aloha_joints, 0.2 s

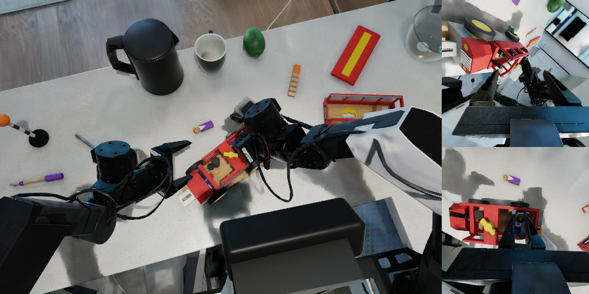R joints 41 116 -64 -9 -11 4, 364 -42 130, 42 32 -85, 51 -86 -7, 17. L joints -24 103 -31 -44 -29 -91, 324 98 173, 35 -76 -55, 70 -17 70, 85. Camera 169 52 816, 26 -5 -96, -18 -98 0
[-0.421, 1.796, -0.533, -0.766, -0.505, -1.588, 0.84, 0.716, 2.027, -1.116, -0.154, -0.192, 0.070, 0.16]

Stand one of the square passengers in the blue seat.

[-0.405, 1.828, -0.571, -0.782, -0.539, -1.434, 0.84, 0.720, 2.019, -1.124, -0.134, -0.196, 0.073, 0.00]
